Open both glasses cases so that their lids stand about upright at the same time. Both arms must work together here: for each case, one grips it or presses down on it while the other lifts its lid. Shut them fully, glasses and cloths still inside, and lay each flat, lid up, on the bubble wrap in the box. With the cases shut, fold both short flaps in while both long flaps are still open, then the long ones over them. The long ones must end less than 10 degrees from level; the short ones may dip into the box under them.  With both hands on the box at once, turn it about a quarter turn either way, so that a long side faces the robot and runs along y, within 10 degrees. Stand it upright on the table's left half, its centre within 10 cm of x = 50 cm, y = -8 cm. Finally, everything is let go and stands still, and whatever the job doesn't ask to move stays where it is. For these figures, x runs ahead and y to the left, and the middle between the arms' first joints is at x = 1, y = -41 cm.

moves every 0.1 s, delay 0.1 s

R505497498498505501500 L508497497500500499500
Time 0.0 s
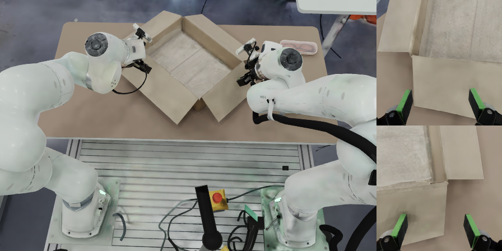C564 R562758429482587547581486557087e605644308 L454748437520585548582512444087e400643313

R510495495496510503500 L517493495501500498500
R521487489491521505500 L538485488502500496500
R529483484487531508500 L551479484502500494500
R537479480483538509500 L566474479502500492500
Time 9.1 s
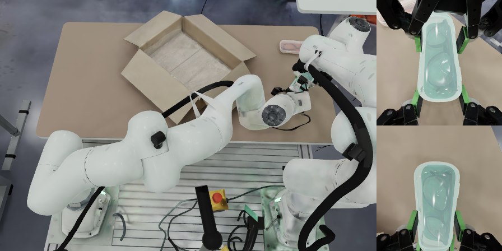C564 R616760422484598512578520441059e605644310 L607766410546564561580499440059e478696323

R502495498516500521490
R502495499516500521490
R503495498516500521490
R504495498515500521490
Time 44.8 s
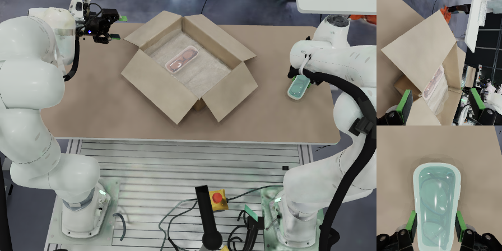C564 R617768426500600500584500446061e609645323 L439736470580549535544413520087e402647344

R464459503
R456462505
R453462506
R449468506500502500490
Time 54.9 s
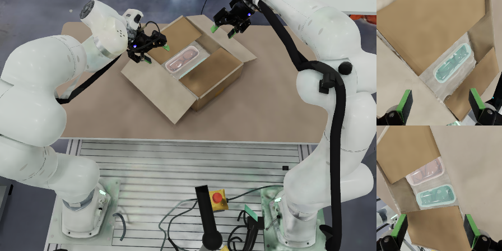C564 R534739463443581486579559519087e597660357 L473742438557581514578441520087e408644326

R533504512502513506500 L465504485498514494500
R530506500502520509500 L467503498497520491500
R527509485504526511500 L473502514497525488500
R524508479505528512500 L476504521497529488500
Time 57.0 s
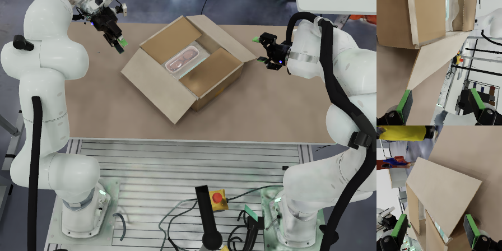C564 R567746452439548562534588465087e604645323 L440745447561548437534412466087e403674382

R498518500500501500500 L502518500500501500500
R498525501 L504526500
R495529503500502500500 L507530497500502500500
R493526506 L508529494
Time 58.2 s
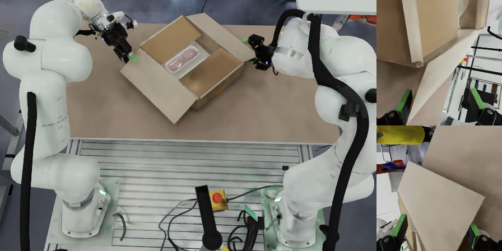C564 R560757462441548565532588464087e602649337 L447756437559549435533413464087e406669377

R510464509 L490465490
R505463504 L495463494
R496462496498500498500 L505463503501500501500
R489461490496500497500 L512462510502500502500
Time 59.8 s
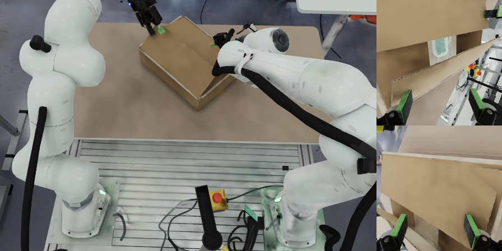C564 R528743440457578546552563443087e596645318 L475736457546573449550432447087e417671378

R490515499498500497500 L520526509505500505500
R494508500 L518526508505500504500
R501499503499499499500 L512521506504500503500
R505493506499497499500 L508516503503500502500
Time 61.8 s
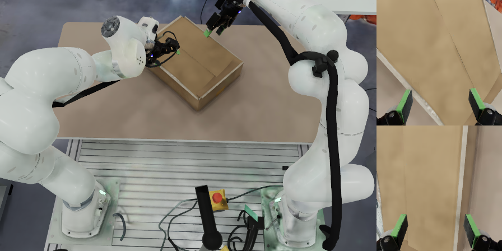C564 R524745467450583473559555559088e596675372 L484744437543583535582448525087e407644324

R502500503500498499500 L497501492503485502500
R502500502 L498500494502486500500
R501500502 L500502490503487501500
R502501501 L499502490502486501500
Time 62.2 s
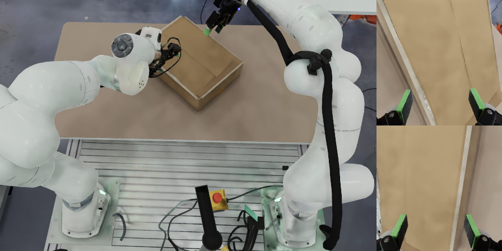C564 R524745468452583472557554562088e595678375 L485744433533582547575447540087e409644318

R502500501 L498501494501490501500
R502500501 L498500498501496501500
R502500501 L498502501
L499502501
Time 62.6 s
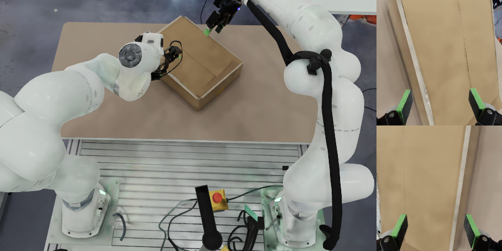C564 R524745468452583472557554562088e595679375 L484745431527581552571447547087e412644313

hold
hold
hold
R500505500500499501500 L500504500
R499509499 L501508500
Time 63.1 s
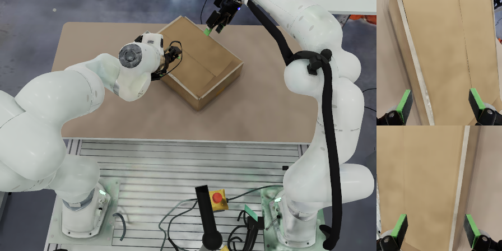C564 R524745468452583471557554562088e595679376 L484745431526581552571447547087e413644313

R497518499500499500500 L502518500500499500500
R495523498501498500500 L504524500500498500500
R492523496 L507524503500498500500
R491520494500499500500 L509519506501498500500
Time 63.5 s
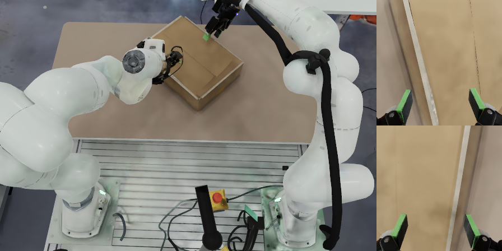C564 R523752467452583470555554563088e595680376 L485751431526582552570447548087e415644317

R490511491 L510510510
R490505490 L511505511
R492500492 L509501508
R494498492 L507500506
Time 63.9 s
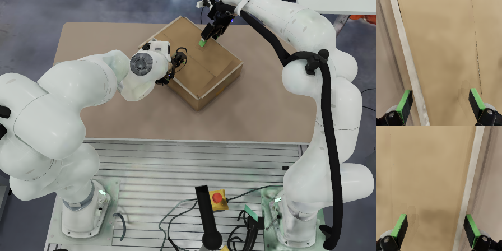C564 R519757464453583470555554564088e594680376 L489757435525581553569447549087e420645324

R500500500 L500500500
R500500500500500500500 L500500500
R498500498 L497501493
R498500499 L496502495
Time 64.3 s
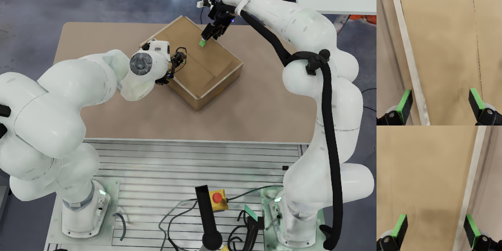C564 R520757464453583471555554564088e594679375 L489757435525581553569447549087e420646324

L497499498
hold
hold
hold
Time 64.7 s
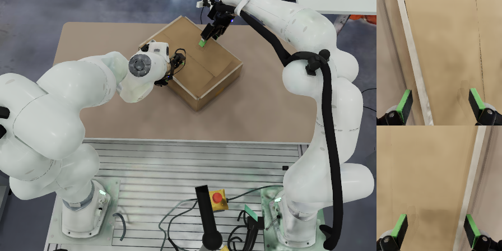C564 R519757464453583471555553564088e594679375 L488757434525581553569447549087e420645324

L500500500
R499500499
R499500498 L501500501
R499500498 L501499502
R498500498 L502499503
R498500498 L503499502
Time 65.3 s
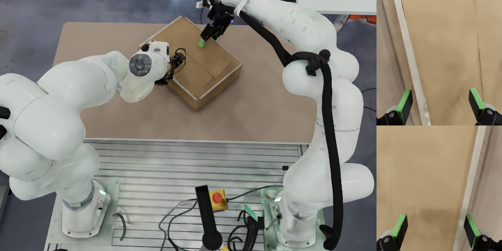C564 R519757464453584471556553564088e594678375 L488757434525581553569447549087e420645324

R498500498 L502499502
R498500497 L503498502
R498500497 L503498502
R498500497 L503498502
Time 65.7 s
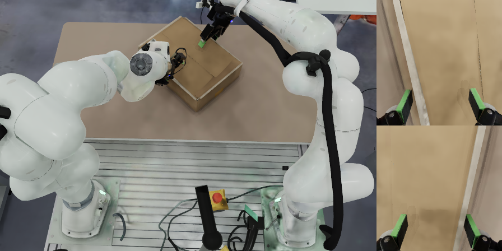C564 R519757464453584471556553564088e594678375 L488757434524581553569447549087e420646324

R498500497 L503498502
R498500497 L503498502
R498500497 L503498502
R498500497 L503498502
R498500497 L503498502
R498500497 L503498502
R498500497 L503498502
R498500497 L503498502
R498500497 L503498502
R498500497 L503498502
R498500497 L503498502
R498500497 L503498502
R498500497 L503498502
R498499497 L503498503
R498499497 L504497503
R497496497 L504494503
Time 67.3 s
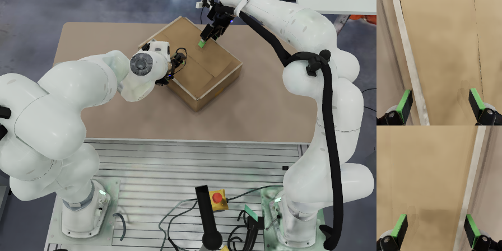C564 R519757464453584472556553564088e594678374 L488757434524582553569448549087e420646324

R497494496 L504492503
R497491497 L505489503
R497489497 L505488503
R496491497 L504489503
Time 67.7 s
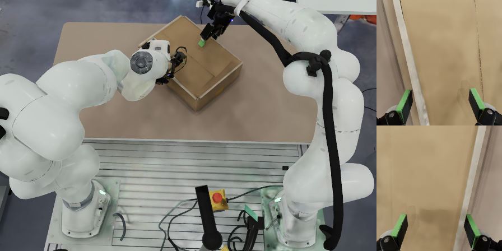C564 R519756463454584472556553564088e594677374 L488756434524582552569448550087e420645323

R496493496 L504491503
R496496496 L504493503
R497497496 L504494503
R497497496 L504495503
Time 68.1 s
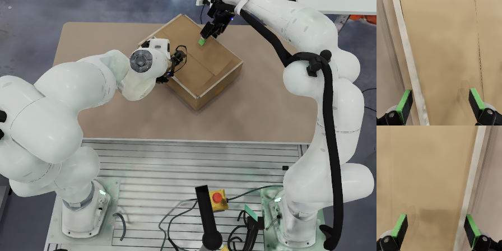C564 R519754463454584472556553564088e594677374 L488754434524582552569448550087e419645322

R497497497 L504495503
R497497497 L504495503
R497497497 L504495503
R497497497 L504495503
R497497497 L504495503
R497497497 L504495503
R497497497 L504495503
R497497497 L504495503
R497497497 L504495503
R497497497 L504495503
R495497495498502501500 L501495504501503499500
R494497494498504501500 L498495505501505499500
R491498490497508500500 L493495505500508499500
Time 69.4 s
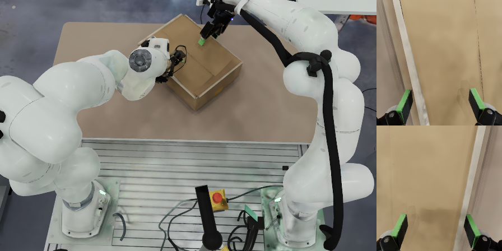C564 R518754463453584472557553562088e594676373 L487754435524582552571448548087e418645322

R492497491498506499500 L495496505500507498500
R490497489498508499500 L493496505501508498500
R492497493498506500500 L497496505501507499500
R489499488498510500500 L493496506501508498500
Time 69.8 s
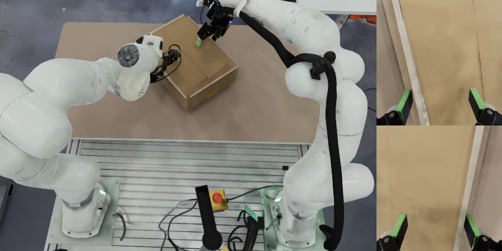C564 R517754461452584475565554554088e594672370 L482754436530582549576449541087e413644324

R490498492498508500500 L494496506501509499500
R487498486498510499500 L489497507501512499500
R489496491498507500500 L493497506500510499500
R487497488498510500500 L488495508500513498500
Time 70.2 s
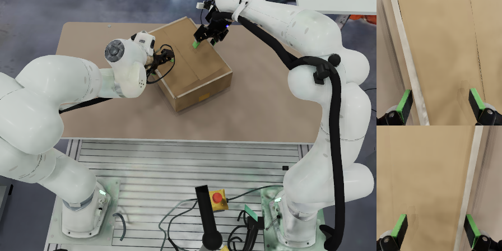C564 R514754457450584479573554542088e594668366 L477754437536582544580449530087e408644326

R483497485495516499500 L483495509500518499500
R479498481496519499500 L478495511500520498500
R478497481496519499500 L480495511500520498500
R480498482496519500500 L484496510500519499500
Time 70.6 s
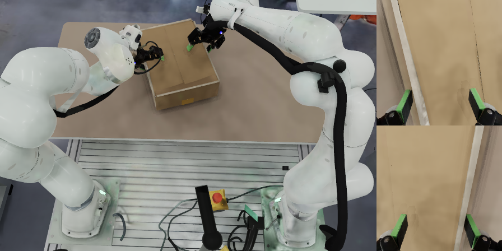C564 R508754451448584486582554520088e592662359 L467754440546582533585448509087e404644327

R478498483496518500500 L484497510500519499500
R476498483496519501500 L484498511500519500500
R475497483495519501500 L485499510499519500500
R475497483496519501500 L487499509499519500500
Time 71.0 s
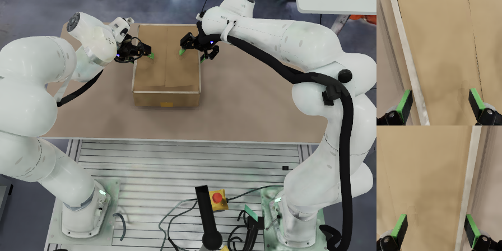C564 R501754445446584494584554496088e591658352 L459753444553582522585448488087e402644330

R473496484496518501500 L487499510499520499500
R472496484497518502500 L488498509499520499500
R472496486497519503500 L489498508498519500500
R471496486497519503500 L491499507498519500500
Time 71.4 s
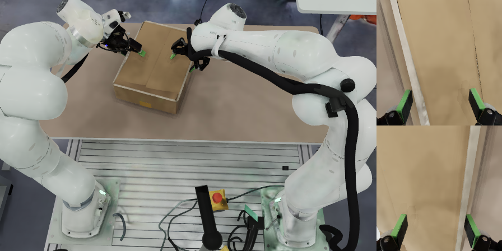C564 R491754436445583504577553465088e588655346 L450753448557582504577448462087e406646340

R470495486497519503500 L491499506498520499500
R469494488497519503500 L492499506498519499500
R469495489497519504500 L492499505498519500500
R469496490498519504500 L493499504498520500500
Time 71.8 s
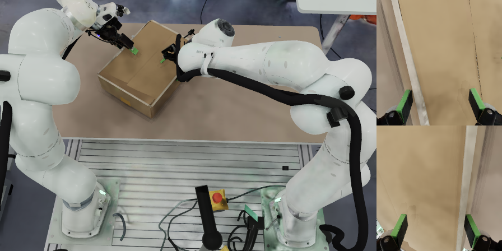C564 R480755429445582514562552441088e584654341 L444753452555582487563449442087e409651351

R469496492498519504500 L493499503498520499500
R467496493499519504500 L493500503498519500500
R468496494499519504500 L493500501498519500500
R468496495499519504500 L494499500497519500500
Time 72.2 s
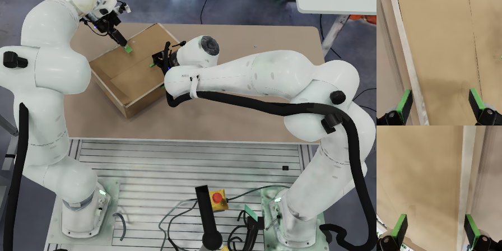C564 R468755423446580525540550424088e578655339 L440753455549582472544449426087e412656361

R467496496499519504500 L494499499497519500500
R467495499500520505500 L493499499498519500500
R466496499501520505500 L493499498498519500500
R466496500501519505500 L493500496497519501500
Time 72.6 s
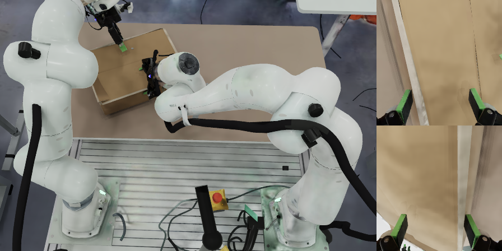C564 R454755418450579536513548414088e567658332 L437753456540582459521449417087e414663370

R466496501501519505500 L493500497497519501500
R469496503502518504500 L493500496498518501500
R471497503502517503500 L492500495498516501500
R479499505502513503500 L494502495498512501500
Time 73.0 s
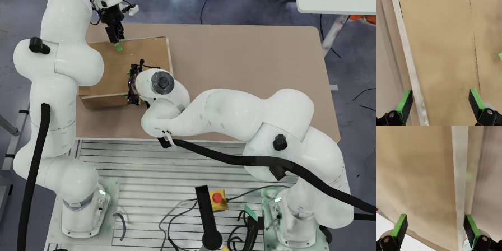C564 R441755414456576548486547413088e552665320 L434753456527582450498448414087e415669376

R486500507502509502500 L495503495498508501500
R496501508502504501500e486514487 L496505496498504500500
R498500507e489511489 L497505495
R500501504 L498504498
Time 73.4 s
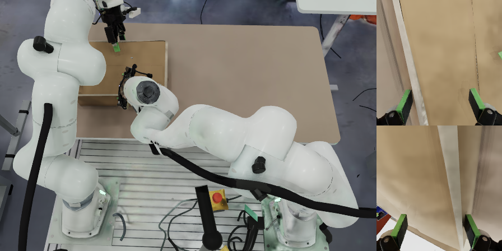C564 R436756414460575553476547415088e545671313 L433755456521582447489448415087e416671378

R500501501 L498503501
R503498495 L497498507
R505495489e501499482 L495495513
R511485486e508492478 L491486515
